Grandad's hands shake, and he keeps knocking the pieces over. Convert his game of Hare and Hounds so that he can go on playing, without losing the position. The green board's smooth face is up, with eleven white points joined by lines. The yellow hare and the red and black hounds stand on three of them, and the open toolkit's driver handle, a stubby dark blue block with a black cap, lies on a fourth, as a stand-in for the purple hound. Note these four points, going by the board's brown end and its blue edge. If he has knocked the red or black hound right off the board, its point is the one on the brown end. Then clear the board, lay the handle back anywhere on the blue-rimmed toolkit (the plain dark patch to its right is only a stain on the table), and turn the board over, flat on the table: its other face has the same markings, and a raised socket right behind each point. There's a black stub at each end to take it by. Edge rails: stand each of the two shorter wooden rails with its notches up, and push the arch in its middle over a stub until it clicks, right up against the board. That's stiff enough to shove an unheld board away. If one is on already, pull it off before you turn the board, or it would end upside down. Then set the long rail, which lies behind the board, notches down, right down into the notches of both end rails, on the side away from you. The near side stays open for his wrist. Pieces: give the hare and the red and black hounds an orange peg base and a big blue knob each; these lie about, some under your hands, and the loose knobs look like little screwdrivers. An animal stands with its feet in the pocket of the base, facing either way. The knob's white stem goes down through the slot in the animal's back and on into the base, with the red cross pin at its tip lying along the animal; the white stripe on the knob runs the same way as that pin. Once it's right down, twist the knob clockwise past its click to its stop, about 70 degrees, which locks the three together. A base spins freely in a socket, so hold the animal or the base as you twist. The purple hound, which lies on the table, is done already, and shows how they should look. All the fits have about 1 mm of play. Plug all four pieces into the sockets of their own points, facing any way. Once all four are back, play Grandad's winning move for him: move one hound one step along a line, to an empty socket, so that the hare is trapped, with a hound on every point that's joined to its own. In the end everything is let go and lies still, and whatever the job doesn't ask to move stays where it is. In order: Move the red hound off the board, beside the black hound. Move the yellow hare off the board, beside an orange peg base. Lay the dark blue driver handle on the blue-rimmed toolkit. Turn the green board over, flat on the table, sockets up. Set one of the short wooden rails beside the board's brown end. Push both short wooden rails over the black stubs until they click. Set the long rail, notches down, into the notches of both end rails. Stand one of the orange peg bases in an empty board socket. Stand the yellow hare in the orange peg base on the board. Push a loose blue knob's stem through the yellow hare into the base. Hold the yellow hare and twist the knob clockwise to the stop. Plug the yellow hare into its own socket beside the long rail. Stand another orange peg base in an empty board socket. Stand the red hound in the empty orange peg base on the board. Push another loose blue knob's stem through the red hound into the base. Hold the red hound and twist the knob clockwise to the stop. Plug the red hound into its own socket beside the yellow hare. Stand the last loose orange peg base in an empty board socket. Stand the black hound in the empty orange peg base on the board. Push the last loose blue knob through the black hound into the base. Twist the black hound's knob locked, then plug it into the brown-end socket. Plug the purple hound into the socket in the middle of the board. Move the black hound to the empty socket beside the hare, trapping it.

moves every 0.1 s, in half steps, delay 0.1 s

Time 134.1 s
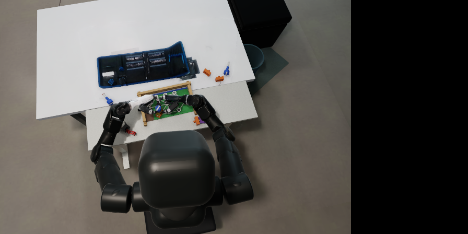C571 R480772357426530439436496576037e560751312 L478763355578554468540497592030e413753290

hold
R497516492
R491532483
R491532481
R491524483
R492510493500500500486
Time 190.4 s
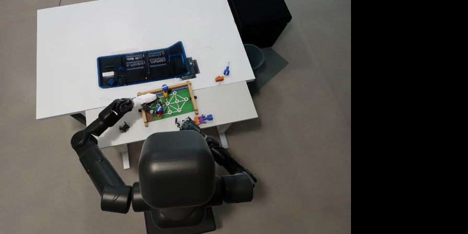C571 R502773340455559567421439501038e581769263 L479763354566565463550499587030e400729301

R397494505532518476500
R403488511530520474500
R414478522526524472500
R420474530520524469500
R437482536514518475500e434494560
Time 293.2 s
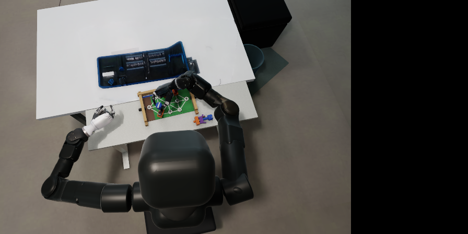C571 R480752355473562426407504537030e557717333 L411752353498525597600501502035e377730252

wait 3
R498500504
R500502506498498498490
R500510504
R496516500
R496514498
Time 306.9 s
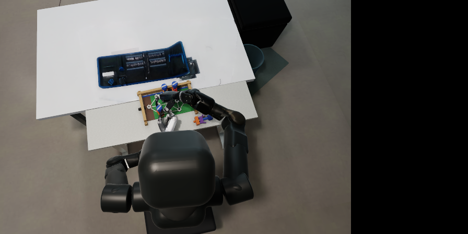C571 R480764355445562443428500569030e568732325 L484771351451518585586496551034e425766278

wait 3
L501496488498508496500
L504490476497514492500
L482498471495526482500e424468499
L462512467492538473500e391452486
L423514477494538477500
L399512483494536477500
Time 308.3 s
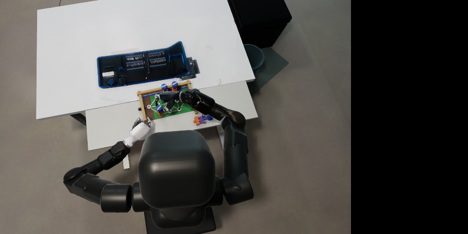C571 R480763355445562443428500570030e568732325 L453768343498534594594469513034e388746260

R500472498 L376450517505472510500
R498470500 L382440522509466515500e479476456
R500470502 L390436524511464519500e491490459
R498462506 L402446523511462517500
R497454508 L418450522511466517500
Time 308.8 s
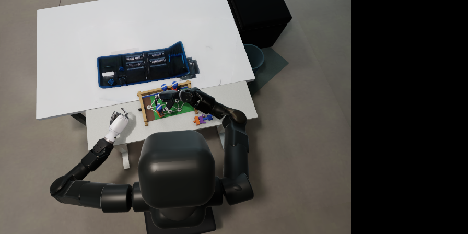C571 R480758354446561442428502570030e567729327 L422755350466526590589479540034e382739251

R475450520502504500490 L438468520509474515500
R454450533502508500490 L455486519507480513500e521536489
R425470545504512498490 L477496512504488506500e527544486
R404488547506512500490 L494504502502494496500
R424520533504508500490 L504504498
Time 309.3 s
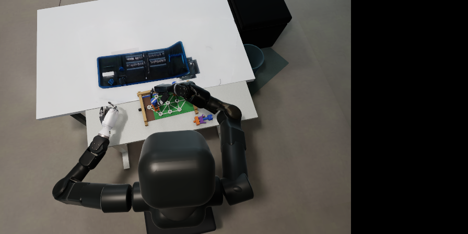C571 R472751362442561447434502575030e560724330 L411750354450519584583484553034e383741250

R449540514502504500490
R476530504 Le511516491
R492514499 Le511516491
hold
R500498504
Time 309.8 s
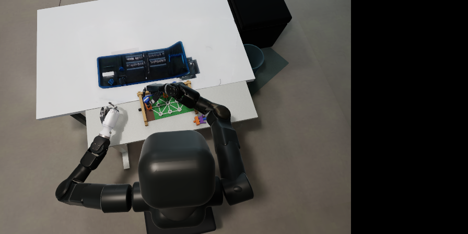C571 R463756364440562449436502577030e550725330 L411751353450519585583483553034e385744249

R500496504
R498496504
R500498504
hold
hold
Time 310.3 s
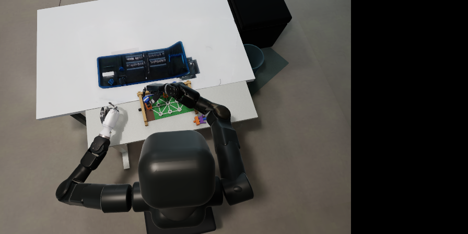C571 R463756364440562449436501577030e550725330 L411751353450519585583483553034e385744249

hold
R498502500498500500490
R496504498496500498490
R498514498
R496524498
R498518496
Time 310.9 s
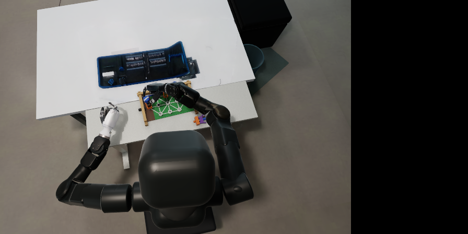C571 R463758365440562449437502577030e549725330 L411751353450519585583483553034e385744248

R498510496
R498504496
R498504498
hold
R498502498
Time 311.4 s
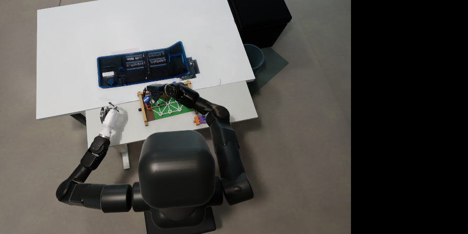C571 R463759365441562449436503577030e549726330 L411751353450519585583483553034e385744248

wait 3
R502502496
R504502496
R504506500
R500508506
R500514504
R500516500
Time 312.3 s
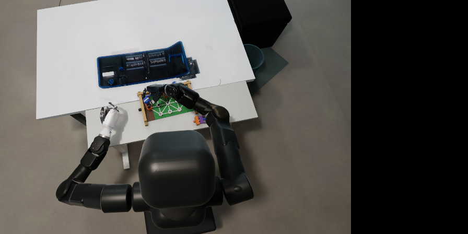C571 R463760365441562449436502577030e549726329 L411751353450519585583483553034e385744248

R500512496
R500506498
hold
hold
hold
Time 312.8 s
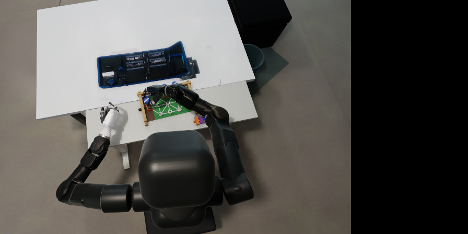C571 R463762365441562449436503577031e549727329 L411751353450519585583483553034e385744248

R500508500
R500514500
R500514498500500500531
R500506498500500500531
R500502500500500500520
R502502500500500500506
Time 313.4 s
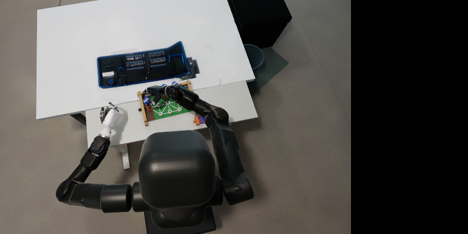C571 R463764365440562449436502577049e548728329 L411751353450519585583483553034e385744248

hold
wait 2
R506490502
R510480501
R514466507
R519458515
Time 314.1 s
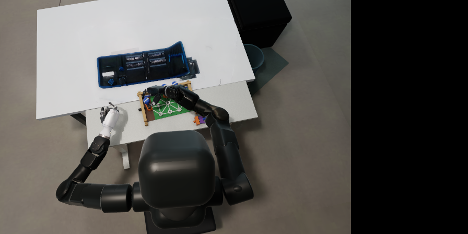C571 R464762364441562449436502577051e549728329 L411751353450519585583483553034e385744248

R513466515
R505482508
R502494500
hold
hold
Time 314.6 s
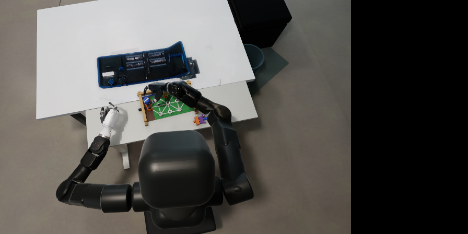C571 R465758367440562450436501577051e551725330 L411751353450519585583483553035e385744248

hold
hold
hold
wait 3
R508486505
R515474509
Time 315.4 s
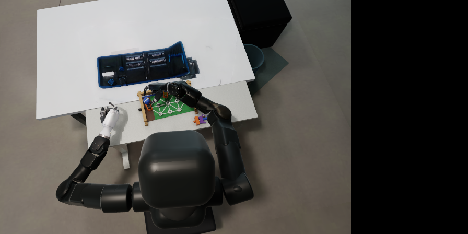C571 R465757366440562449436502577051e552725330 L411751353450519585583483553035e385744248

R537474511500506502500
R558478508502512504500
R590494498502518504500
R615514490500522504500
R631528483500524504505
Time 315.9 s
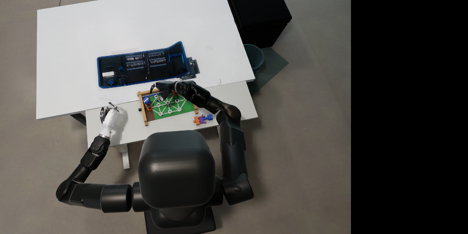C571 R476751365434559453441500581051e564724329 L411751353450519585583483553035e385744248

R651534490504528496505e654424477
R651524494508528497505e637458455
R643524488506526500500
R638534478502524504505
R636546471498524504500
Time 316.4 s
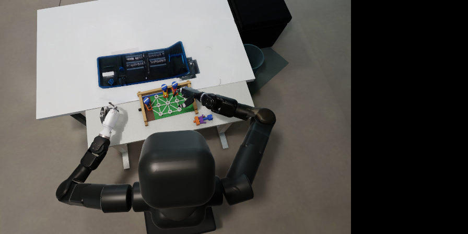C571 R506756361424557469459495591054e597715321 L411751353450519585583483553035e385744248

R634546469498526504500e598490417
R632544469500528504500e590482414
R634548469500526504500
R634554469498528504500
R622560468498526502500
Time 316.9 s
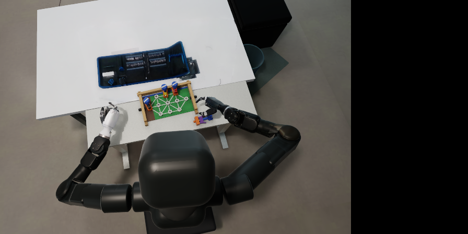C571 R538766353416552487480493598055e618714301 L411751353450519585583483553035e385744248

R607560467498522502500
R568560473498516502500
R536562478498512500500
R509540485
R497518490
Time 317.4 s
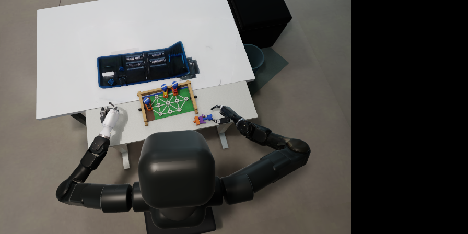C571 R553778348414551497493494600055e624716289 L411751353450519585583483553035e385744248

R498504498
hold
hold
hold
hold
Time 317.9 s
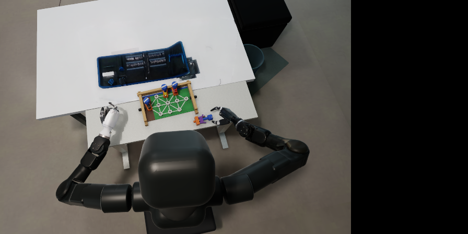C571 R553778348414551497493494600055e624718289 L411751353450519585583483553035e385744248

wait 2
R494518500498500498500
R488534497
R484532495
R486526493
R492512499498502500486
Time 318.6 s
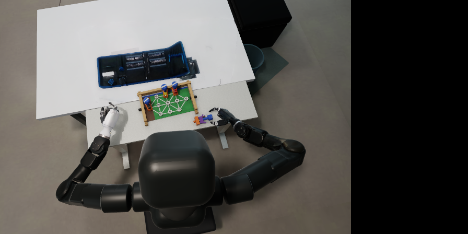C571 R551783348414551497492493599055e622721289 L411751353450519585583483553035e385744248

R496504502498502500486
R500500504500500500460
R500498506500500500460
R500498504500500500472
R500500502498500498472
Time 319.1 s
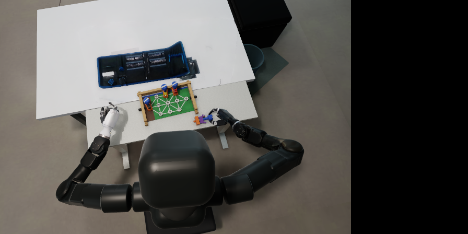C571 R550784348414551497493493600032e622722290 L411751353450519585583483553035e385744248

R500502500498500498472
hold
hold
hold
R498482502500500498490
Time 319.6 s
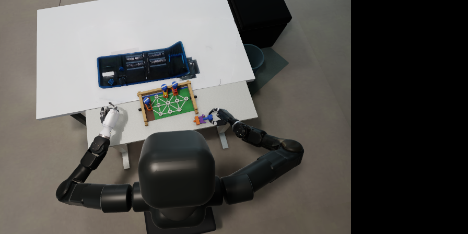C571 R550784348414552497493493600032e622722290 L411751353450519585583483553035e385744248

R496466502502498498490
R477450508517486491490
R463442515527476484490
R446438520535470482490
R440444524537466481490
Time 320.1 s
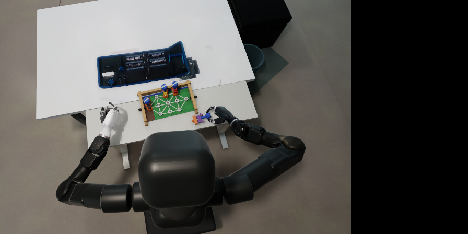C571 R545775350421561495479481596032e621718295 L411751353450519585583483553035e385744248

R436452526538466479490
R432456525540466479490
R432456525539464481490
R434460525537464481490
R434462525538466479490
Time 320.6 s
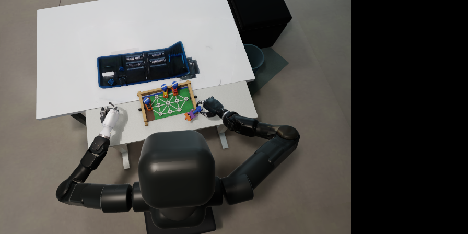C571 R532766356435576497450461577032e615714305 L411751353450519585583483553035e385744248

R434464525538466479490
R434464525538466479490
R434464525540466479490
R432464523540464479490
R432468523538464479490e451486543
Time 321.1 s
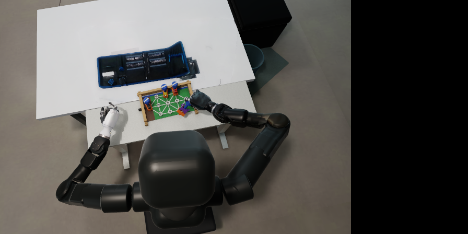C571 R518759362452587508423453544032e605710316 L411751353450519585583483553035e385744248

R434470523538464477490e451488539
R434472523538466479490
R434474523538466479490
R434476523538466477490
R432478521538466477490
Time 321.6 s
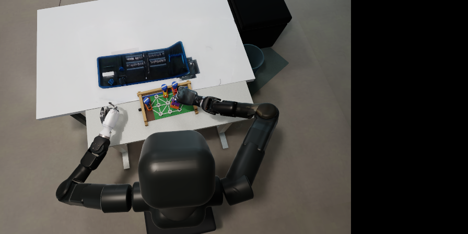C571 R503754367465590526407463505032e593705326 L411751353450519585583483553035e385744248

R432482521538464479490
R443502516531470482490
R453522513525478486490
R474522502511488493490e471516508
R488510495502494498490e490512501
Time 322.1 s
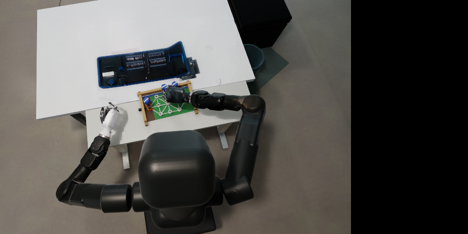C571 R491755372472586543405481476032e581701332 L411751353450519585583483553035e385744248

R496502498
hold
hold
hold
hold
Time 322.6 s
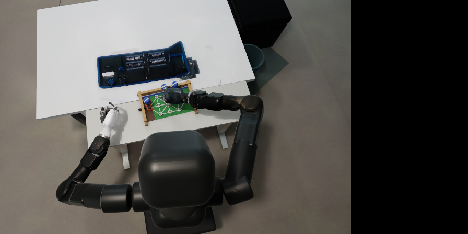C571 R490755372472586543405482474032e579702333 L411751353450519585583483553035e385744248

hold
R502502494498500498490
R505502488
R503506490
R502512498
R502518500
R502518502
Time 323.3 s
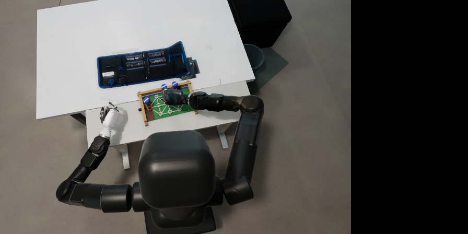C571 R490756370472586542405482473032e580703332 L411751353450519585583483553035e385744248

R500512500
R500504500
hold
hold
hold
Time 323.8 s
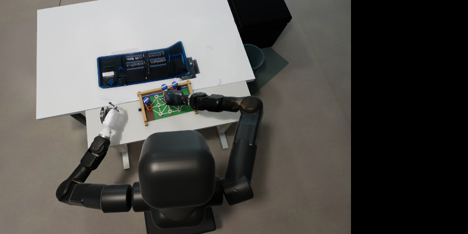C571 R491758371473587542405483474032e579704332 L411751353450519585583483553035e385744248

R498500502
R496500504498500500490
R496508500
R498514496
R500516498
R500514500
R500516500
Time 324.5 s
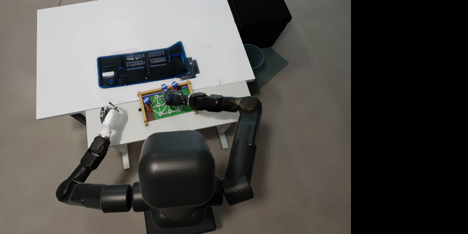C571 R490760371473587542405482474032e579705332 L411751353450519585583483553035e385744248

R500518498
R500514498
R500506500
hold
hold
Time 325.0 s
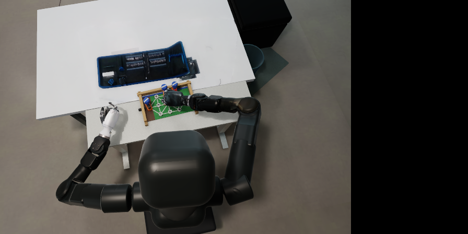C571 R490762371473587542405483474032e578707332 L411751353450519585583483553035e385744248

hold
R500508498
R500514498
R500512500502500500531
R500506500500500500531
R498502498500500500521
R500502498500500500506
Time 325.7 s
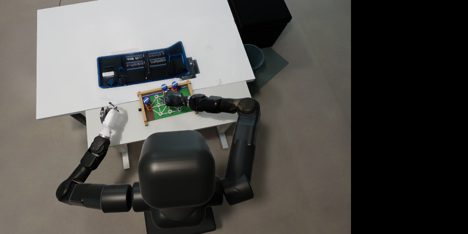C571 R490763371472586542405482474051e578708332 L411751353450519585583483553035e385744248

hold
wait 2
R504492498
R508484499
R506466494
R508452495
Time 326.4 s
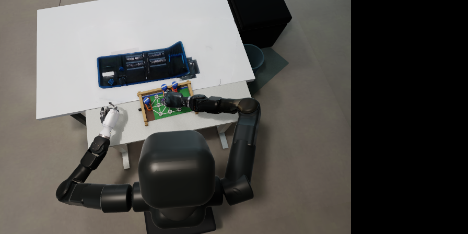C571 R491762369472587541405482473053e579707332 L411751353450519585583483553035e385744248

R504462496
R502480502
R504496502
hold
hold
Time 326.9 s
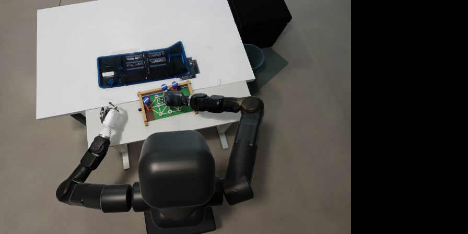C571 R491757369471586542405482473053e580704332 L411751353450519585583483553035e385744248

hold
hold
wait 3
R502484496 L502482500498500496500
R507468492 L506466500496500494500
R533460492506504502500 L516460503488500477500
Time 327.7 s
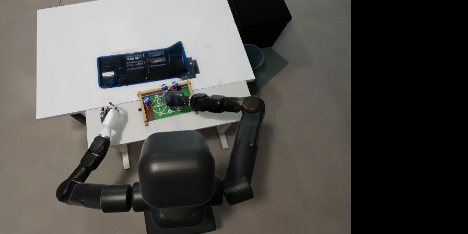C571 R491756368472587541405482474053e582703331 L412750353451522584583483553035e385744249

R559458494512506505500 L521462510481498463500
R596466499518510507500 L529466512479498458500
R622472502521514510500 L531472514479498456500
R642484502521518512500 L531478514479498456500e509508539
R648492500521518512500e617528404 L531482514481498459500e513510539
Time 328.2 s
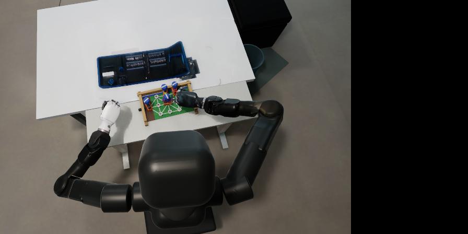C571 R509746367469578555405480476053e598699323 L417746355462555575572467561035e384741255

R652498501521518512500e610536393 L531488514479496456507
R658506501521520512500 L529492516479496454507
R658514499521522510500 L529488518479496454509
R656514501521520510500 L527492516477494454507
R652514501521518510500e553534403 L527492518479494456508
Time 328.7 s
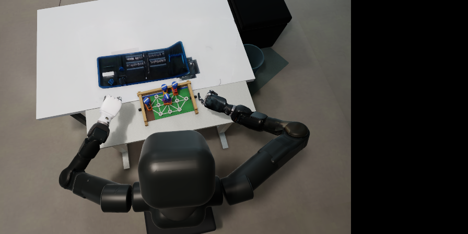C571 R542742367469560574405473482053e620704302 L425746357488581558554456572041e387743264

R652520499522520508500e543544407 L529496516479496456507
R643538494515520509500 L529500516477496454509
R629550489514516507500 L527500516475494454508
R591554492510512507500 L527500516475494454509
R559566492504508504500 L529500516477496454507
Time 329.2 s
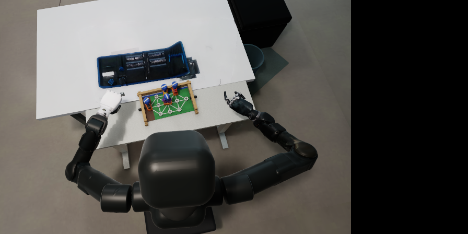C571 R574744369475541588406468488053e628712285 L432747359522590538532456584050e392745272

R523548492 L529504514477496454505
R504524494 L531506514475496454500
R498506496e495528480 L531508514475496452500e544530527
Re496530478 L531508514475494452500e550534526
R500510496 L535510512473494452500
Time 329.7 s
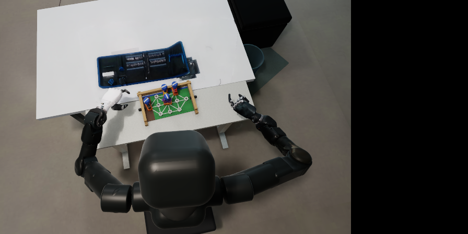C571 R579749368476539589406467489053e626721280 L439749362556580521513467594052e399750278

R500514494 L537510513473496452500
R500506498 L537512513475496452500
Re493528479 L537514513475496452500
Re492534477 L539520511473498452500
R502506498 L541524509473498454500
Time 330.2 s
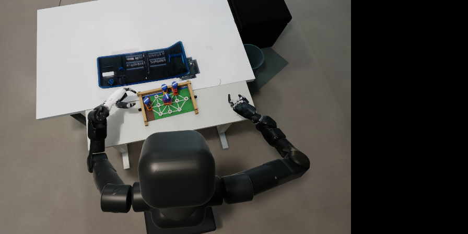C571 R579749368476538589406466489053e626724278 L449753365586550507499489599052e410757281

R500508496 L543532509479496462500
L546538507484498471500
R502496502e493522485 L530526502491500483500
Re493522485 L512512501496500494500
hold
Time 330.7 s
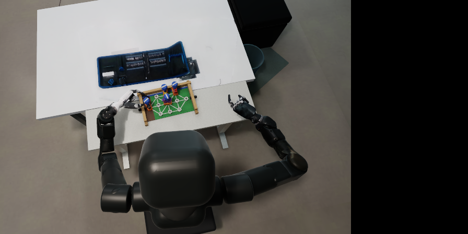C571 R579750368476539589406467489053e625727276 L457759366595532502497503600053e419761283

R500504498
L498496502
L498496502
hold
hold
